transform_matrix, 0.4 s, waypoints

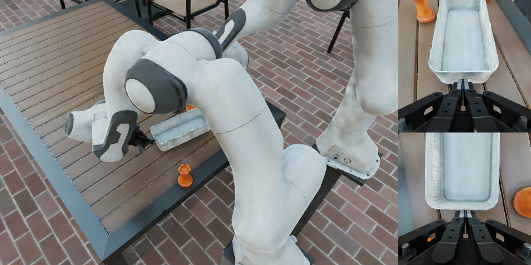R 468 -68 75, -9 29 -95, 95 -26 -17, 2. L 537 201 67, -17 -68 -72, -96 26 -1, 1. Camera -70 570 937, 44 -47 -77, -73 -68 0
right matrix: 0.292 0.952 -0.089 0.468 0.923 -0.256 0.288 -0.068 0.251 -0.166 -0.954 0.075; gripper: 0.002
left matrix: -0.196 -0.965 -0.175 0.537 -0.688 0.262 -0.676 0.201 0.698 -0.012 -0.716 0.067; gripper: 0.001

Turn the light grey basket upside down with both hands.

right matrix: 0.292 0.952 -0.091 0.467 0.921 -0.254 0.295 -0.060 0.257 -0.170 -0.951 0.093; gripper: 0.000
left matrix: -0.190 -0.963 -0.192 0.532 -0.679 0.270 -0.682 0.191 0.709 0.001 -0.706 0.083; gripper: 0.000
